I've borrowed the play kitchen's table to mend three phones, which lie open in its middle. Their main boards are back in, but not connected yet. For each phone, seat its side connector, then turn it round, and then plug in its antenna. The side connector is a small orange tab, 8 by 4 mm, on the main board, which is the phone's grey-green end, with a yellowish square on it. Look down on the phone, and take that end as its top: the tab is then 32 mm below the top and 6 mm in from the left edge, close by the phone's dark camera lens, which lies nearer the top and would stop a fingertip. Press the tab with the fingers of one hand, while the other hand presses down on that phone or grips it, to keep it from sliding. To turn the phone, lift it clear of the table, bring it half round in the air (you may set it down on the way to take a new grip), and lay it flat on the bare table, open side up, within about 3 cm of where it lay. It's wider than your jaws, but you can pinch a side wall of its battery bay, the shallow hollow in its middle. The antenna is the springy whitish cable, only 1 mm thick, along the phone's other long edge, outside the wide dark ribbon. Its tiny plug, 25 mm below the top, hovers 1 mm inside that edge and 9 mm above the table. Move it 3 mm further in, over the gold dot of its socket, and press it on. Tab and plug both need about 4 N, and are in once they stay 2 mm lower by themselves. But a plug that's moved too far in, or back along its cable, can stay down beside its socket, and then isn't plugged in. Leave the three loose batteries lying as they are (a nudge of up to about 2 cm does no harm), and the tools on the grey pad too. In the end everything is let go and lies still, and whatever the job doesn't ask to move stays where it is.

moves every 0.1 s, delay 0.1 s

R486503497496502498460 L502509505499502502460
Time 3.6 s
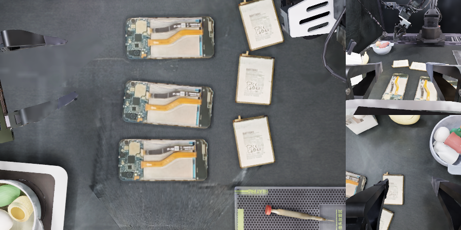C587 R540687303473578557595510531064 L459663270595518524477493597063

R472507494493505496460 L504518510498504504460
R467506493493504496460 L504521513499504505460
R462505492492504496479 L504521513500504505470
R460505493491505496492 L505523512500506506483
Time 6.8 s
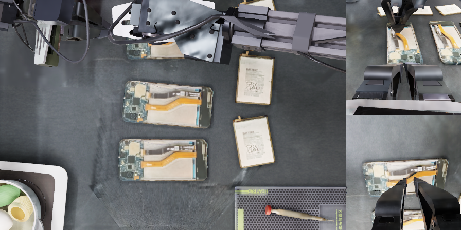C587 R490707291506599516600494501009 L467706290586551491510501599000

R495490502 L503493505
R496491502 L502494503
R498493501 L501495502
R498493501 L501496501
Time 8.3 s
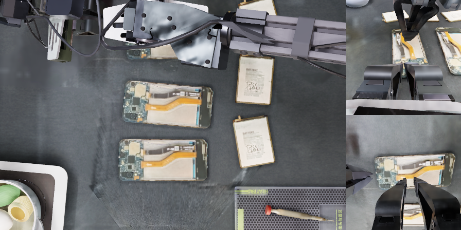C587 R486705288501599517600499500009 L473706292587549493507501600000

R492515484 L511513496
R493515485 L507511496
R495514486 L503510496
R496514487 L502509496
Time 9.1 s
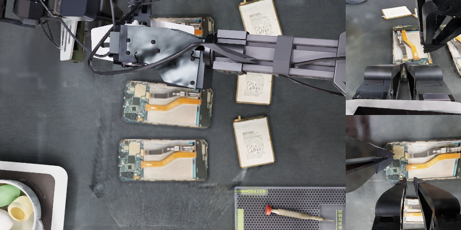C587 R481708282502599517600498500009 L476710293587549493507501600000

R499515491 L499510495
R500512492 L499507495
R500510494 L499506495
R501509495 L499505495
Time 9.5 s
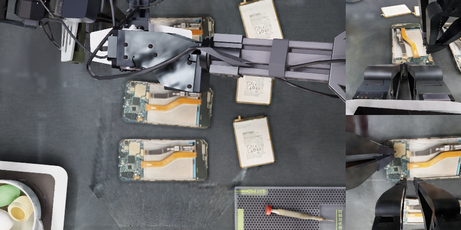C587 R481709281502599517600498500009 L476711292587549493507501600000

R501509495 L499505495
R501509495 L499504496
R500507496 L499504496
R500504497 L499503496
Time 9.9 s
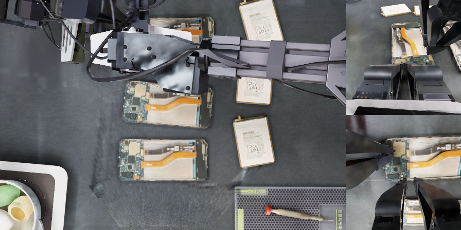C587 R481711281503599517600497501009 L476712292587549493508500600000

R500502499 L500502497
L499502497
L499503498
L499503498
L499502499
L499502498
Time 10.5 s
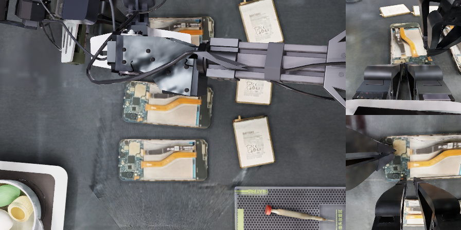C587 R481712280503599517600496501009 L476712291587549492509500600000

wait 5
R500502500
R500504500
R500505500
R501505500
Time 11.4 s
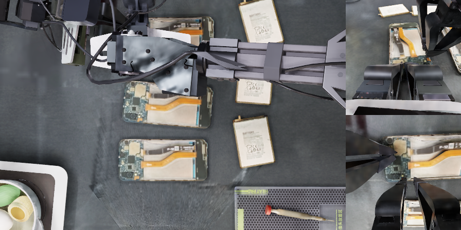C587 R481712280503599517600497501009 L476712291587549492509500600000

R502504500 L498501500
R504505500
R505506500
R505506500
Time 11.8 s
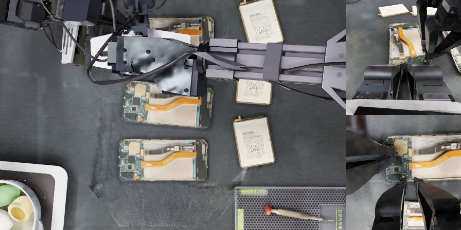C587 R481713280502599517600497501009 L476712291587549492509500600000

R505505500
R504504500
R504504500
R504504500
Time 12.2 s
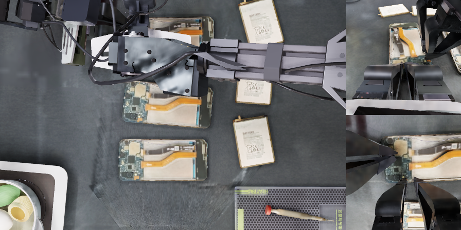C587 R481713280502599517600498501009 L476712291587549492509500600000

R505504500
R505504500
R504504500 L498502500
R504504500
R505500500 L496496500
R506496500500498499500 L493491500
R508493499500493499500 L482486501
R508492499500489499500 L473481502
R508490499500485500500 L465479504
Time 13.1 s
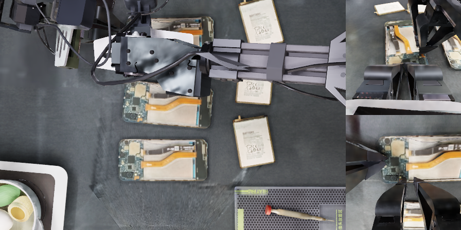C587 R483714280503599517600496508009 L471710289585551490511500599000

R507488499500483501500 L462478502
R507487499500482501500 L465480493499500498500
R507487499500482501500 L468482484
R505490500500473499500 L473483476499502499500
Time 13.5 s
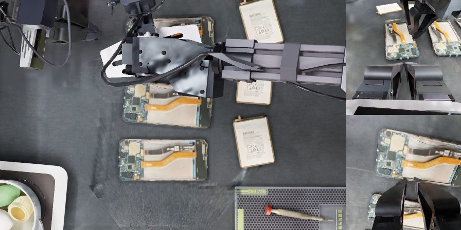C587 R485712280500599516595495530009 L459704287586550490512500599000

R502492500501465496500 L475484471499502499500
R500493501501475497500 L484489480
R501494500501474496500 L484490479500501499500
R501494500501468495500 L483490474499502499500
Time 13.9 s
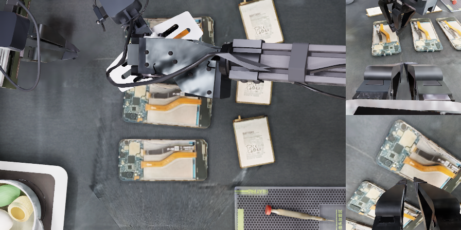C587 R486711280498599517577491563009 L452700278586550487515500599000

R500494500501475497500 L486491478
R500494499501478497500 L488492480499501499500
R500494499500478497500 L488493481499501500500
R500494499500479498500 L488494481
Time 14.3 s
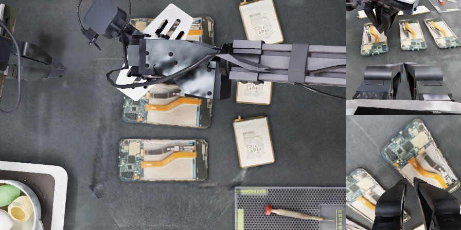C587 R486711280499599517552486584009 L448697271585550485518500598000

R499494499500483498500 L490495485499501500500
R499493499500489500500 L493497489
R501494498499488503500 L496499494
R503495498496485506500 L498500498
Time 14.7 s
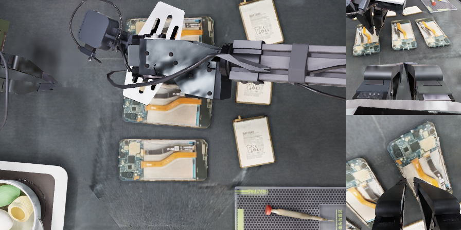C587 R487711280498599516535485593009 L445696267585550483520499598000

R504494498495483507500
R505494501494484507500
R507496503493485507500
R506496503493485507500
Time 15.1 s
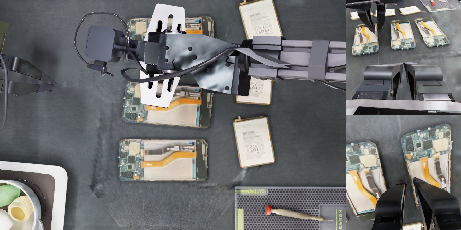C587 R488711279488599508512494599009 L445696266585550483520499598000

R506498503494488506500
R504499503495491505500
R502498502497496503500
R501497502
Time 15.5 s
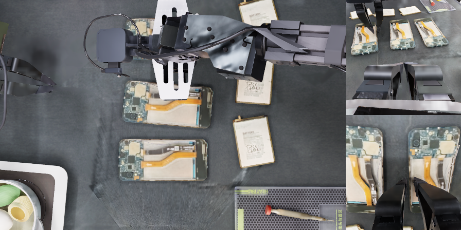C587 R490713279483599500498500600009 L445696266585550483519500598000

R500495502
R501495502
R501496503
R501495503
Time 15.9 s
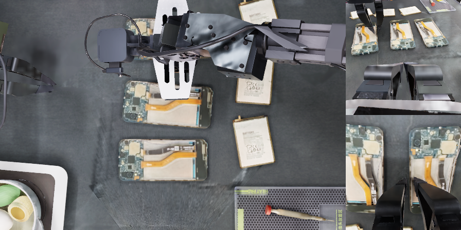C587 R490712279483599500498500600009 L445696266585550483519501598000

R500497502
R500498502
hold
hold
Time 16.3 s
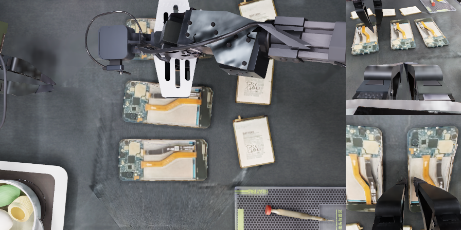C587 R490712279482598500499500600009 L445696266585550483519501598000

hold
R500503500
R500505500
R500507499
R500509500
R501511499
R501512499
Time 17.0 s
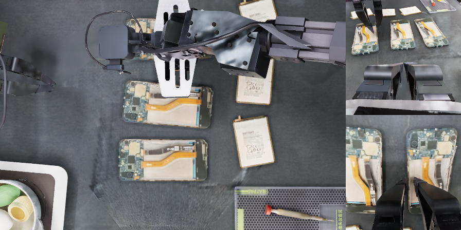C587 R489712280480598500499500600009 L445696266585550483519501598000

R503512500
R503511499
R503509499
R502509499
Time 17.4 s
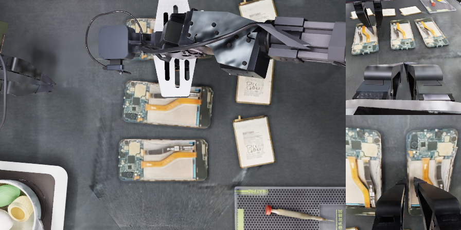C587 R489713280480598500499500600009 L445696266585550483519501598000

R503509499
R503509499
R502506499
R501503499
R501502499
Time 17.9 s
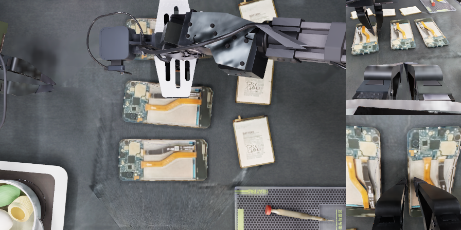C587 R490715279482598500499500600009 L445696266585550483519501598000

hold
hold
hold
R500500500500500500492
R500500500500499500492
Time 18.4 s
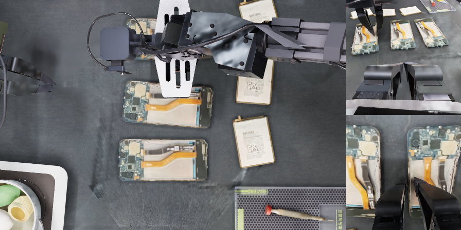C587 R490715279482598500499500600001 L445696266585550483519501598000

hold
hold
hold
R500494500
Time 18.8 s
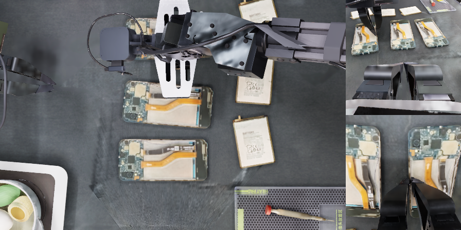C587 R490715279482598500498500600001 L445696266585550483519501598000

R500487500
R500482500
R497475500
R494477502
R492480503501501504500
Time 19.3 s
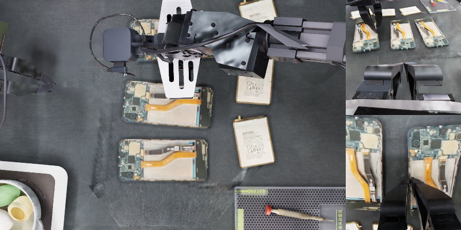C587 R492713279485599499498501600001 L445696266585550483519501598000

R493485502501501504500
R493485503501500504500
R493486502501500503500
R493486502501501503500
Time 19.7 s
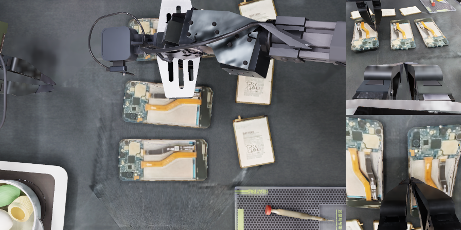C587 R491711279484599499498501600001 L445696266585550483519501598000

R494489501
R496493501
R498497501
hold
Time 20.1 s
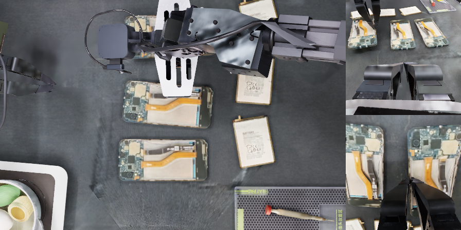C587 R490709279482598499498500600001 L445696266585550483519501598000

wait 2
R497499500500508500500
R495500501500516500500
R494501501500519500500
R494504499500519499500
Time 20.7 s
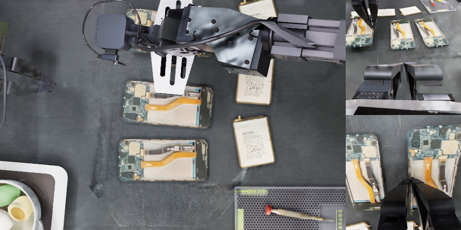C587 R489707281481598503516501599001 L445696266585550483519501598000

R494507497500520499500
R495508498500520498500
R495509498500519498500
R496510499500519498500
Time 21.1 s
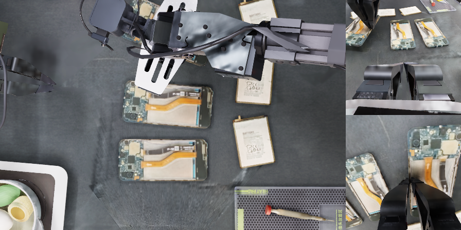C587 R486706281482598507543501590001 L445696266585550483519501598000

R496509500500520498500
R496509501500520498500
R497509501500519498500
R497509501500519497500
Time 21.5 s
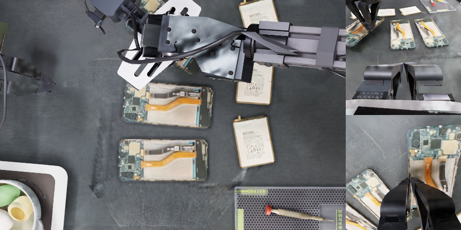C587 R484706282484598511567502574001 L445696266585550483519501598000

R497509502500520497500
R497509502501520498500
R498509502501519498500
R499509502500519497500
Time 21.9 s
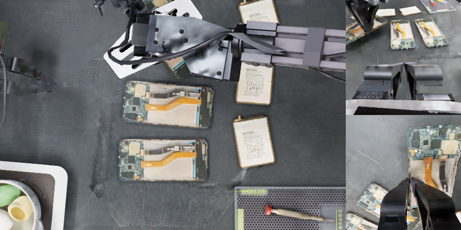C587 R482706284488598514585502553001 L445696266585550483519501598000

R499508503500519497500
R499508504500520498500
R500508505501520498500
R501508506501520498500
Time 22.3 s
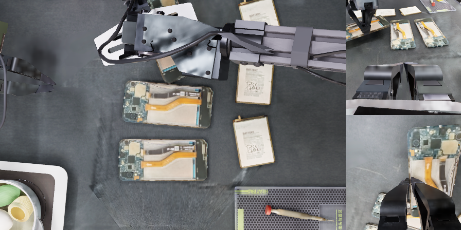C587 R481706285493598516596503528001 L445696266585550483519501598000

R502509507500520497500
R503508508500521497500
R504509509500521497500
R505509510500521497500
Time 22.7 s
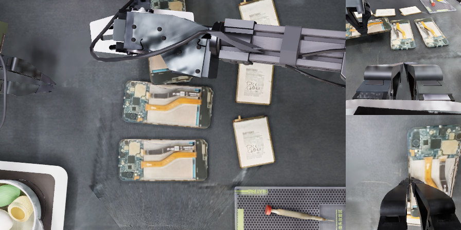C587 R480706286497599516600503501001 L445696266585550483519501598000

R505509511501521497500
R505508510501521497500
R506509509500521497500
R507508508500521497500
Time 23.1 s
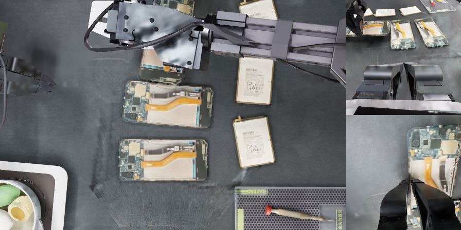C587 R480707289502599516596502474001 L445696266585550483519501598000

R507508509500522497500
R508508509500522497500
R508509508500521497500
R509509507500521497500
